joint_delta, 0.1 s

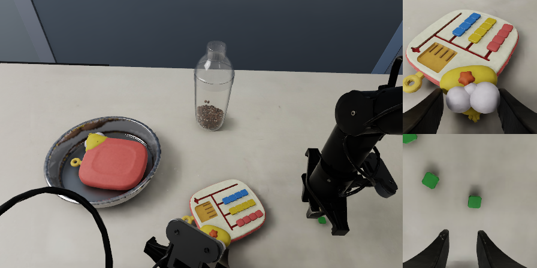R joints 20 102 -51 5 51 102, 260 -221 39, -1 1 -100, -100 -2 1, 25. L joints -81 119 -35 -65 -48 12, 179 -24 27, 73 -41 -55, -49 -87 1, 53. Camera 0 7 509, 68 -2 -73, 3 -100 4

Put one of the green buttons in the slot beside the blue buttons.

R468474533497484490501 L500500500500500500460
